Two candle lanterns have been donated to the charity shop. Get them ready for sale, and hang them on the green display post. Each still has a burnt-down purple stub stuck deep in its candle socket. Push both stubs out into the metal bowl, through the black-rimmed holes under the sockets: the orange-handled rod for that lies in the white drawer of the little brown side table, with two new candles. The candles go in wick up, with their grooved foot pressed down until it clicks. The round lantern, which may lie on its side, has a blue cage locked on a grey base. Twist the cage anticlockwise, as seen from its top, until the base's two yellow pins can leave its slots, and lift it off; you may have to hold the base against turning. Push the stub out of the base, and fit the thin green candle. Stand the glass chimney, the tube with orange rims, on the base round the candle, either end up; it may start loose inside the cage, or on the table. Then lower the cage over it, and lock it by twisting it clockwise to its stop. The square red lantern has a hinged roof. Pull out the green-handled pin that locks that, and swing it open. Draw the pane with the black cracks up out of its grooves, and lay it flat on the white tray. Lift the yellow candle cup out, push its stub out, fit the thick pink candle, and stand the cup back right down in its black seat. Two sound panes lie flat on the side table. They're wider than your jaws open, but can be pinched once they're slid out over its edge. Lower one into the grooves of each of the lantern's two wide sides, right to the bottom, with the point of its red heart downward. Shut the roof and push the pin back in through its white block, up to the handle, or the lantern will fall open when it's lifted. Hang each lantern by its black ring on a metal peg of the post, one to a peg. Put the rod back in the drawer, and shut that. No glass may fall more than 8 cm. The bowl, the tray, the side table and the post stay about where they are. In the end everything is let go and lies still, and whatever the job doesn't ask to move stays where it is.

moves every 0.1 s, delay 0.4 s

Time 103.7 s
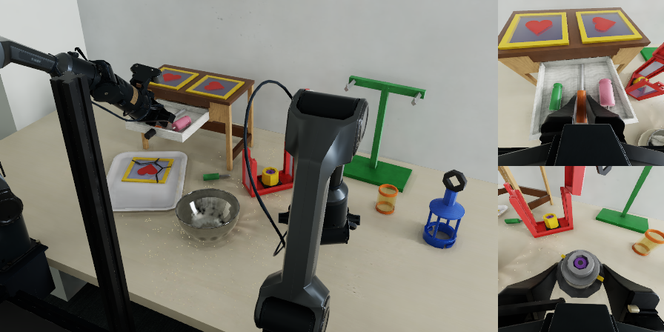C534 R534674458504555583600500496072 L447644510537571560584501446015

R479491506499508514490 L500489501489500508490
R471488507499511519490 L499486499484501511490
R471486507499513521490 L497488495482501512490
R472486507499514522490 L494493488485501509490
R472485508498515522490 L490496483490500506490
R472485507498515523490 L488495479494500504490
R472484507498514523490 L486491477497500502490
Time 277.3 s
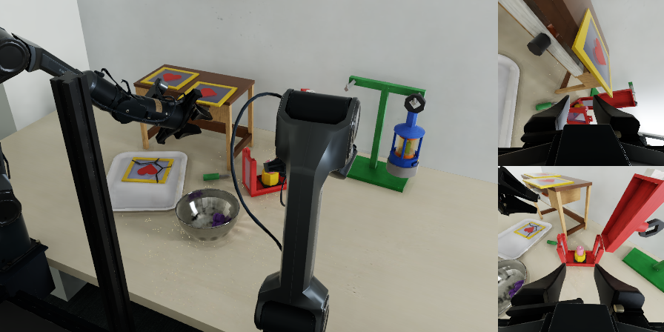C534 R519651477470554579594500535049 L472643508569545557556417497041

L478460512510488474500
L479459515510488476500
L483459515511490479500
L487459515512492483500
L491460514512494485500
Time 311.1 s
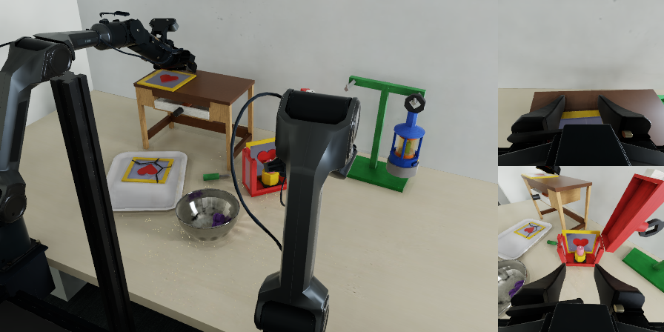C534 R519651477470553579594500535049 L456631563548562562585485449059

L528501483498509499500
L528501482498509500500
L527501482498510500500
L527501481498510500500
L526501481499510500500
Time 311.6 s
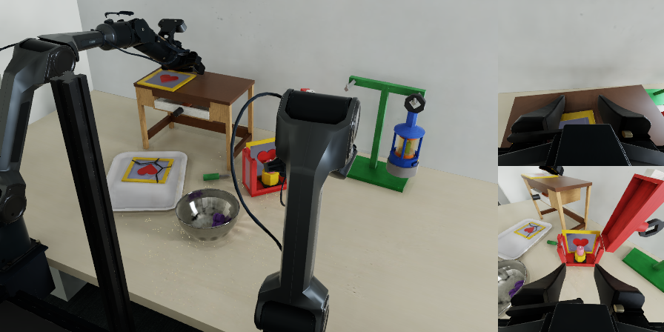C534 R519651477470553579594500535049 L462631560553562558581485443059

L525501481499509500500
L524501481499508500500
L522502483498507500500
L520501483498507500500
L520501483498507500500
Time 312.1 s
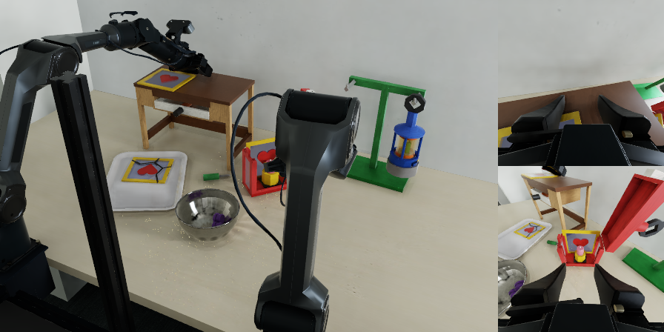C534 R519651477470553579594500535049 L468631557557563553575485436059

L520501483498507500500
L519502484498507499500
L517501486498506499500
L515501488498505500500
L513501489498504500500
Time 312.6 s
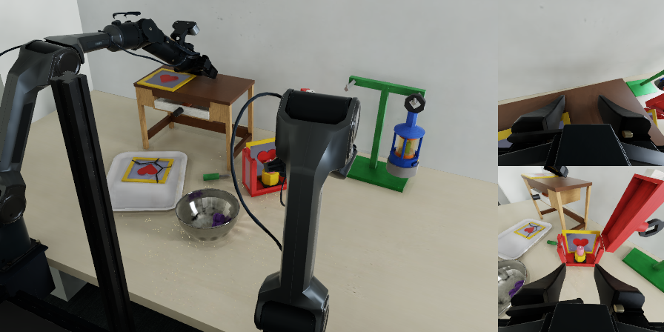C534 R519651477470553579594500535049 L472631554560563550572485432059

L512501489498503500500
L512502490499503500500
L510502491499503500500
L507501494
L504501496
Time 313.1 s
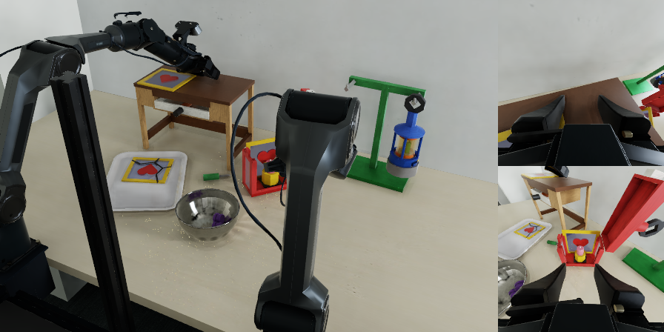C534 R519651477470553579594500535049 L473631553562563548570484430059

L504502496
L503502497
L502501497
L502501498
L501501498
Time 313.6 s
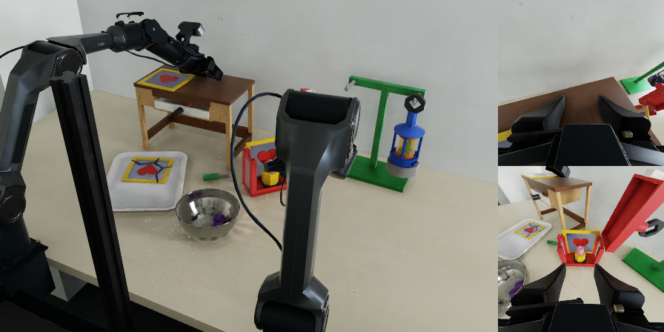C534 R519651477470553579594500535049 L475631551562563547569484429059

L501501498
L501501498
L501501499
L501501499
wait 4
L500493500
L500485500
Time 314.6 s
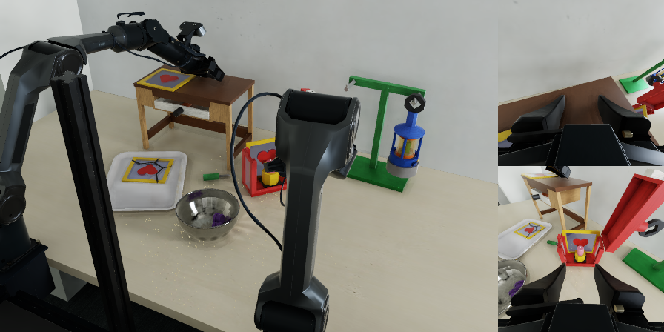C534 R519651477470553579594500535049 L476631551563563546568484428059

L501477500
L500470502
L498463505503498499500
L497455508506497498500
L481458517508491498528
L465460525510485498528
L466461527512486498517
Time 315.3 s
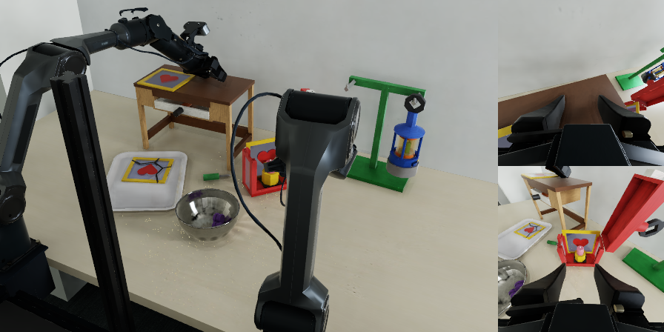C534 R519651477470553579594500535049 L478631547562568539567480428059

L458462531512483498500
L453462535513481498500
L460462532513484497500
L455463533513483498500
L451465533512481499500
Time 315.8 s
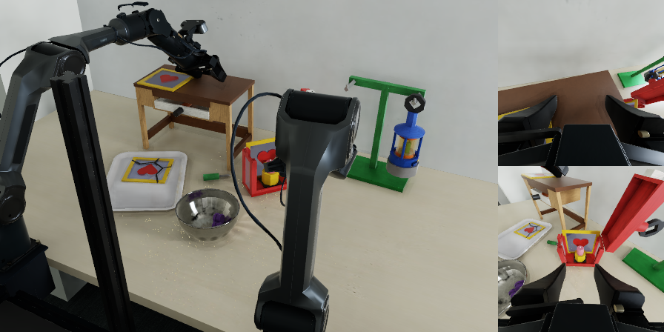C534 R519651477470553579594500535049 L474630546556573540572481434086

L459465529512484498500
L456465531512483498500
L454465531513483499500
L461464528513486498500
L467467525513489498500
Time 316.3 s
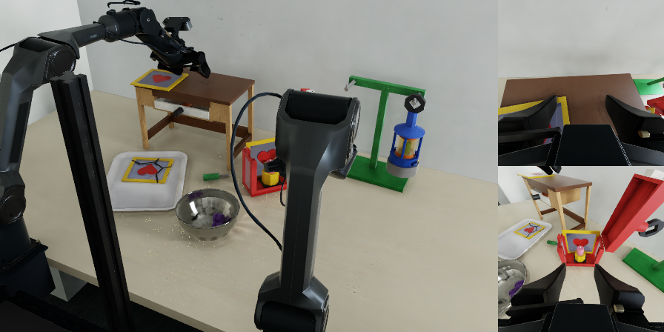C534 R519651477470553579594500535049 L461630552545574550584485447086

L475468522512492497500
L481474519512494496500
L483480518512495497500
L484485518511496497500
L485489517510496497500
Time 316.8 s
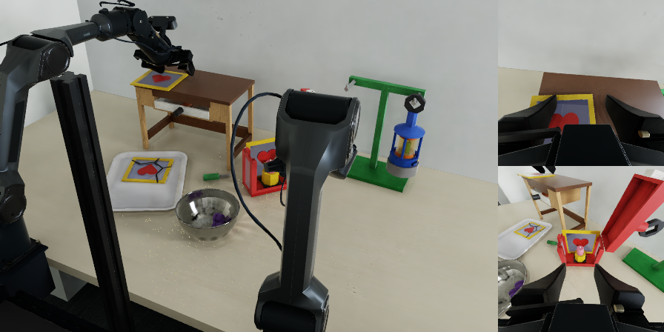C534 R519651477470553579594500535049 L451630556534575556591489460086

L485489516508496497500
L485492515507496498500
L485495515506496499500
L485498514506497499500
L486500514505497499500
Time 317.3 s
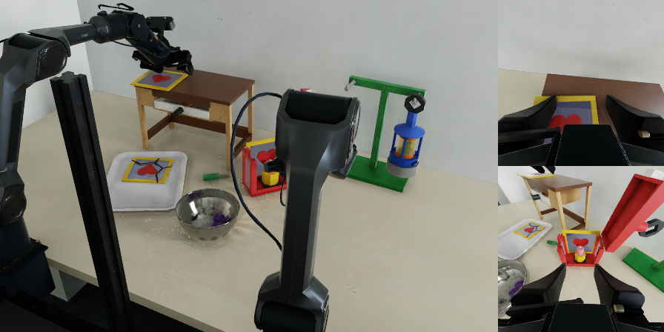C534 R519651477470553579594500535049 L450630557534572561592489461086

L486503513505497499500
L485505512504497499500
L485506511503497500500
L485506511502497500500
L485505510501496500500
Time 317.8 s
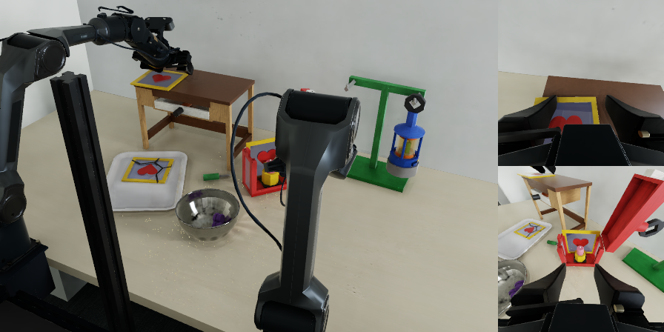C534 R519651477470553579594500535049 L450630558535570563592490461086

L485505510501496500500
L485505510501496500500
L485505510501496500500
L485505510501496500500
L485505510501496500500
L485505510501496500500
L485505510501496500500
L486505510501496500500
L485505510501496500500
L485505510501497500500
L486505510501497500500
L489505508501497500500
L493505506501496500500
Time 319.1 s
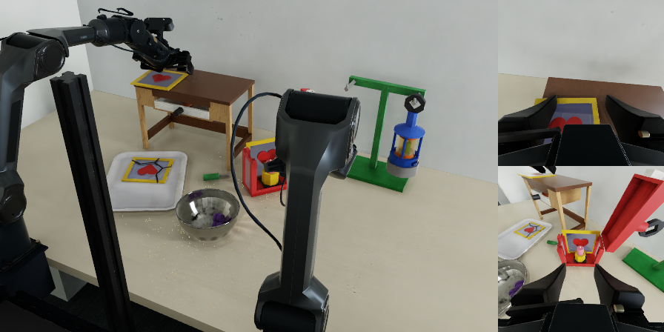C534 R519651477470553579594500535049 L450630558535568565591490461086

L497505505501496500500
L500505504501496500500
L503504503501497499500
L506503501500497498500
L510502499500498498500
L513502498
L515502496
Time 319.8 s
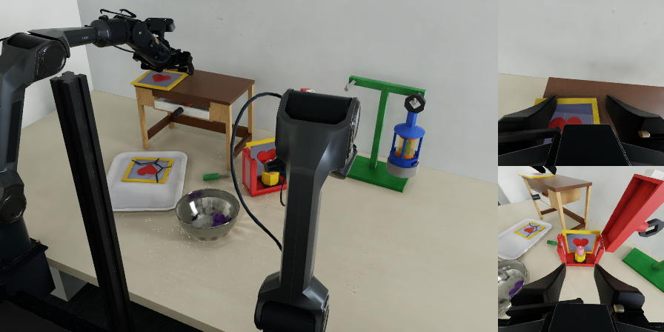C534 R519651477470553579594500535049 L450631559533568566592492462086

L515502496
L515501496
L515501495
L511501497
L507501499500499497500
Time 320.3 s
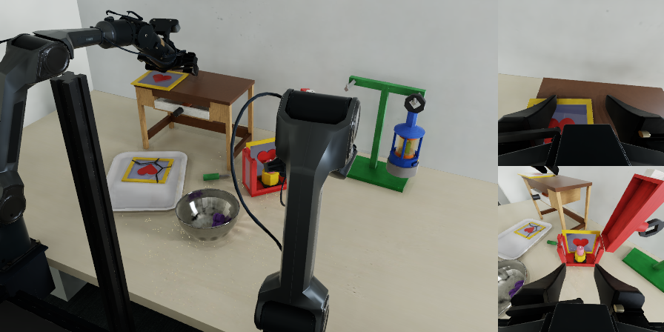C534 R519651477470553579594500535049 L454631558532567567593493463087

L503501501500499497500
L503501501500499497500
L502493501500499497500
L503485501500499497500
L502478501
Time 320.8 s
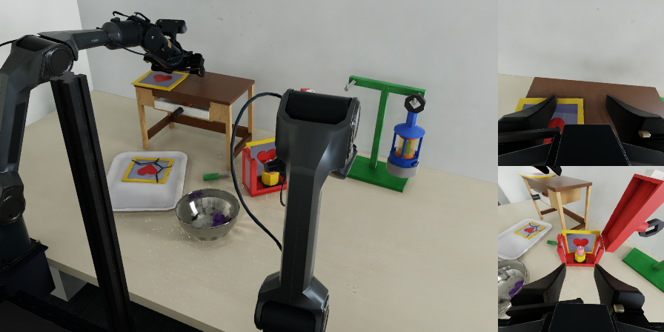C534 R519651477470553579594500535049 L457631556532567567593493463087

L502472501
L500467503502499497500
L498463505504500497500
L494463508506500496500
L491463511508501496500
L483464515509501496500
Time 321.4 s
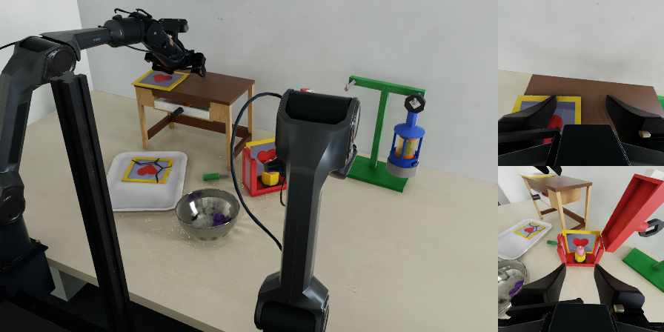C534 R519651477470553579594500535049 L458631555530572563593492464087

L479464517510502496500
L475465518510501496500
L478465517510500496500
L479465517511500496500
L481466517511500496500
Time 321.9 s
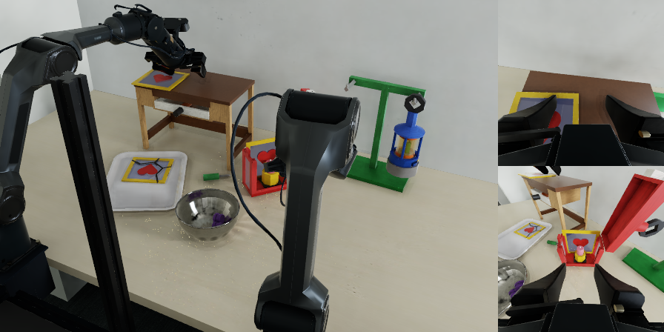C534 R519651477470553579594500535049 L458630553531575559593490464087

L480466517511500496500
L480466517511499496500
L479466517511499497500
L479467518511499497500
L481467517511499497500
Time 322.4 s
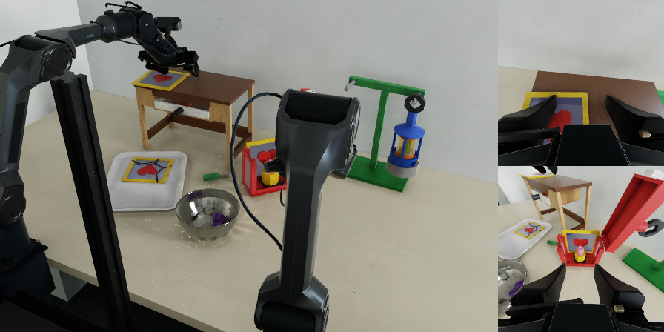C534 R519651477470553579594500535049 L454630554533575558592489462087

L484467516511499497500
L486467515511499497500
L487467515511498497500
L487467515511498497500
L487467515511498497500
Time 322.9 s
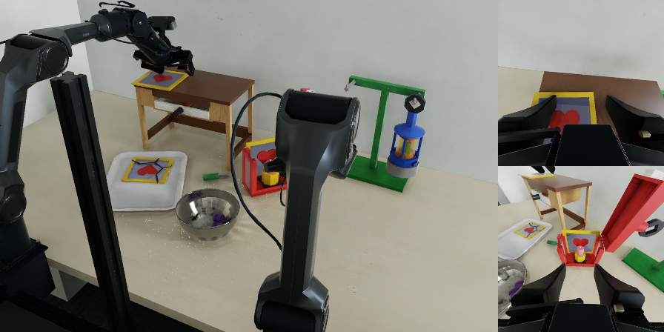C534 R519651477470553579594500535049 L451630555534575557591489461087

L490468513510499497500
L496471509509500498500
L501479504507501498500
L503486502504501499500
L502493501
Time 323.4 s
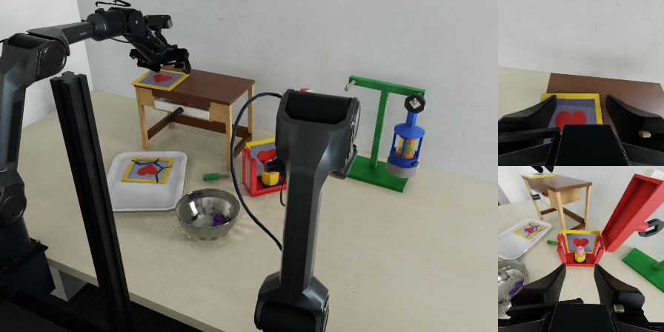C534 R519651477470553579594500535049 L448629558533573559592489462087

L502498500
hold
L500503499
L499504499
L500504499
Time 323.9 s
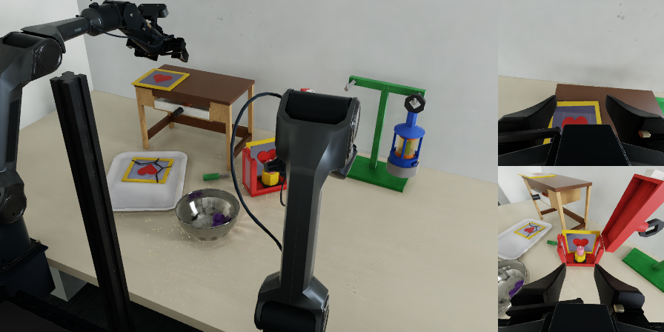C534 R519651477470553579594500535049 L447622560535568564591490461087

L500503499
L500503499
L500503500
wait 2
L502504493503502504472
L505506486506505508472
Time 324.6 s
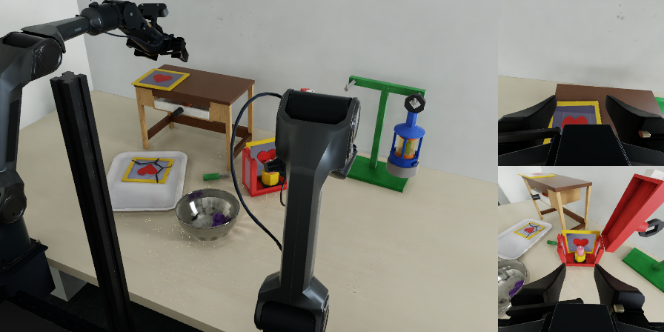C534 R519651477470553579594500535049 L447622559535568564591490461087

L505504487506505507483
L507500487508506506500
L505497488508506506500
L505497487508506506500
L504497491507504504500
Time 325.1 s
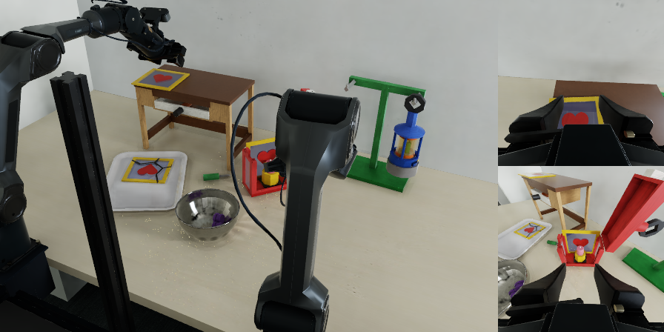C534 R519651477470553579594500535049 L447625557533570564591496458061

L504497492506504503500
L503497493506504503500
L503497492505504503500
L504497491505504503500
L504497491505504503500
